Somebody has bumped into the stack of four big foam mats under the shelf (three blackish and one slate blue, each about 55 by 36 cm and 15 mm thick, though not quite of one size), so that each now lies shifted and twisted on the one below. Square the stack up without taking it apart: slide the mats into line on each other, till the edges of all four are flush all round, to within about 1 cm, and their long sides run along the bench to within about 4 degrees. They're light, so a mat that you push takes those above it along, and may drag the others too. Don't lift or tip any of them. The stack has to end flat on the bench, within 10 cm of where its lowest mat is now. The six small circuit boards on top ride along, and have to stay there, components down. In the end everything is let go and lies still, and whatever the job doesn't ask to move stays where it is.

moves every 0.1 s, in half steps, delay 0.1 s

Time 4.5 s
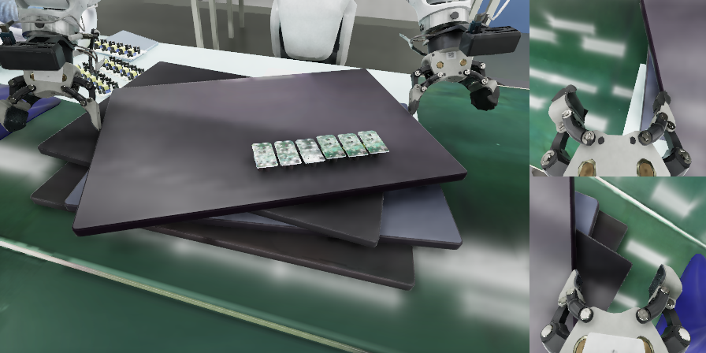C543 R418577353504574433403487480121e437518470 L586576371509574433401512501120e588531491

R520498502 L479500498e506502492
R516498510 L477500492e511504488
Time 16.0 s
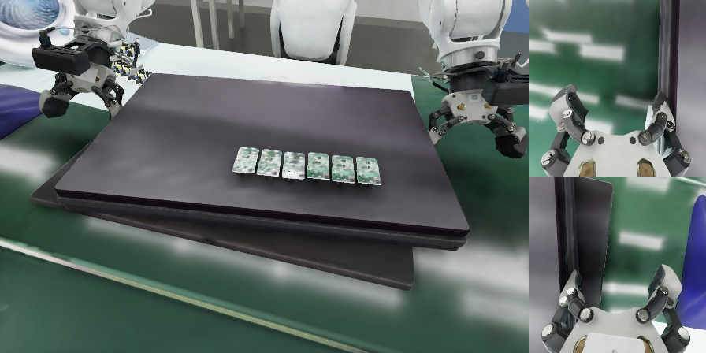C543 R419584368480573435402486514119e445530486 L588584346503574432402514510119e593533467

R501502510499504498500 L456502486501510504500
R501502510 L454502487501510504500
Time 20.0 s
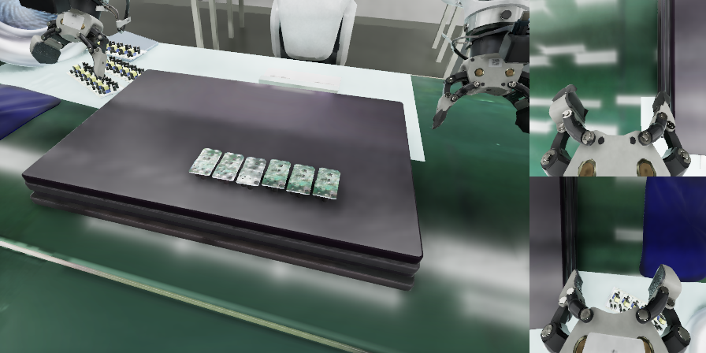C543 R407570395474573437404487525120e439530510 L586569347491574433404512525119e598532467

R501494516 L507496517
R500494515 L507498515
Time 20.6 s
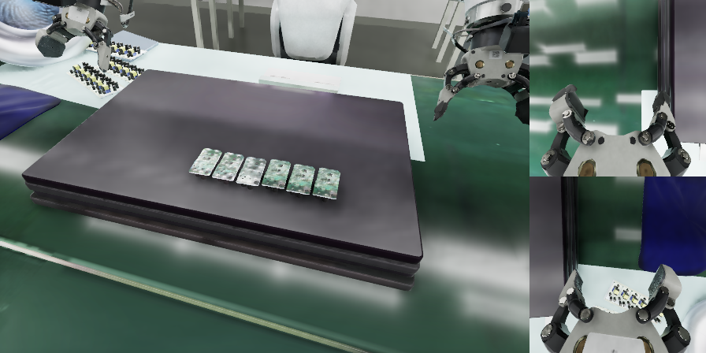C543 R408569399474573437404487525120e440530514 L588568351491574433404512525119e599532471

R497498505 L502500508
R499498502
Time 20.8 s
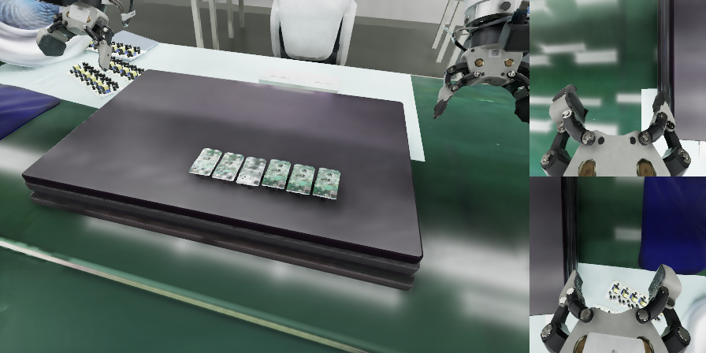C543 R408569400474573437404487525120e440530515 L588568352491574433404512525119e599532472

R498496501
R498496501
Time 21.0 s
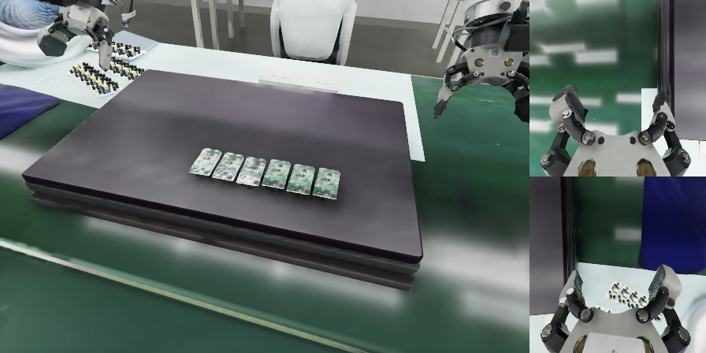C543 R408569400474574437404487525120e440530515 L588568352491574433404512525119e599532472

R496496501
hold
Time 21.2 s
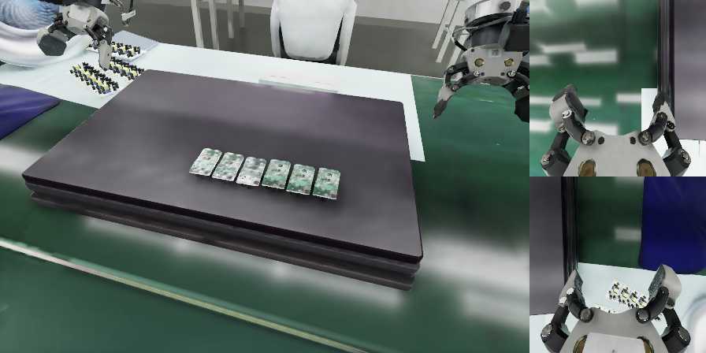C543 R408568400474573437404487525120e440530515 L588568352491574433404512525119e599532472

hold
hold
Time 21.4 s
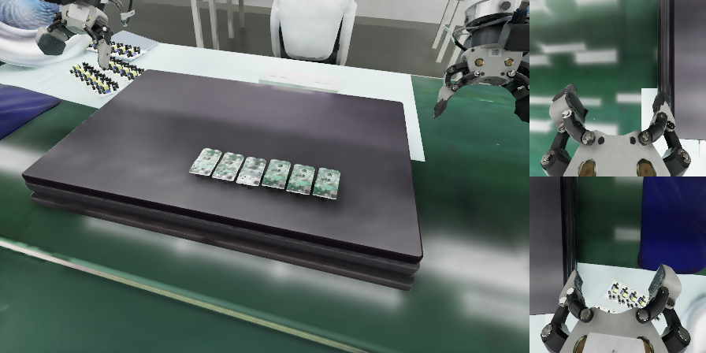C543 R407568400474573437404487525120e440530515 L588568352491574433404512525119e599532472

hold
hold
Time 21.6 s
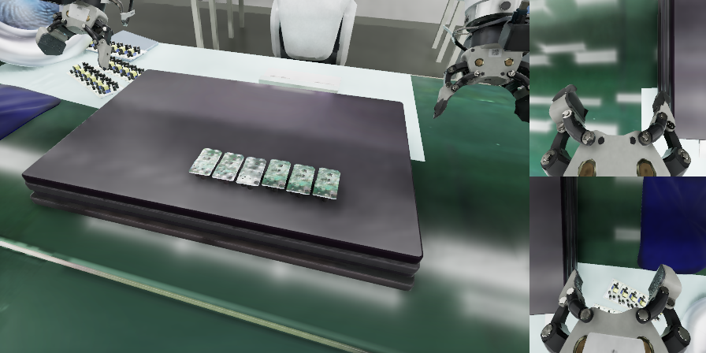C543 R407568400474573437404487525120e440530515 L588568352491574433404512525119e599532472

hold
hold
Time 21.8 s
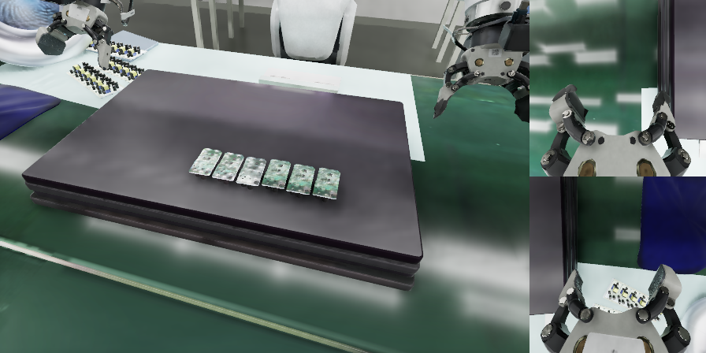C543 R407568400474573437404487525120e440530515 L588568352491574433404512525119e599532472

hold
hold
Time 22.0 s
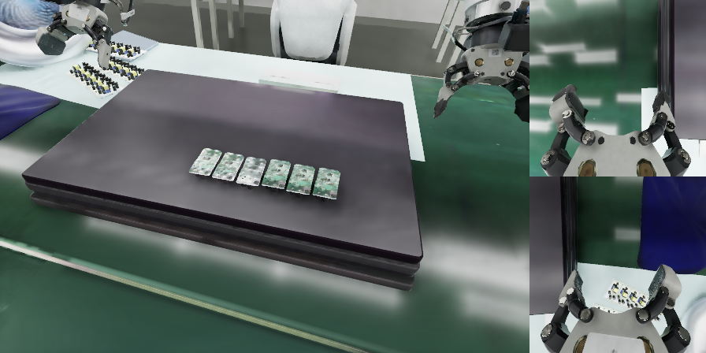C543 R407568400474573437404487525120e440530515 L588568352491574433404512525119e599532472

hold
hold
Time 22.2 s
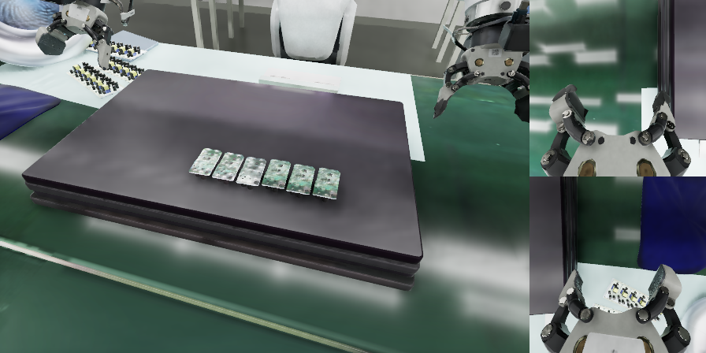C543 R407568400474573437404487525120e440530515 L588568352491574433404512525119e599532472

hold
hold
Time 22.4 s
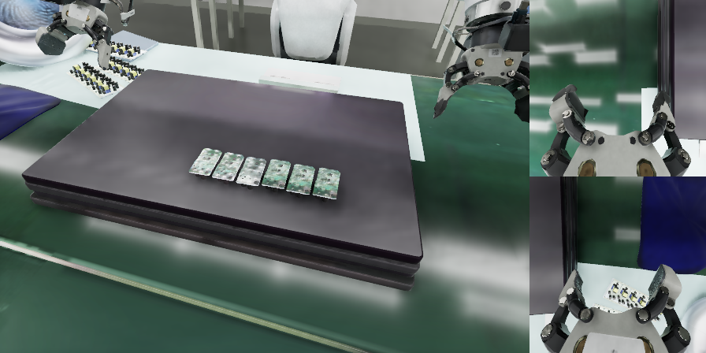C543 R407568400474573437404487525120e440530515 L588568352491574433404512525119e599532472

done
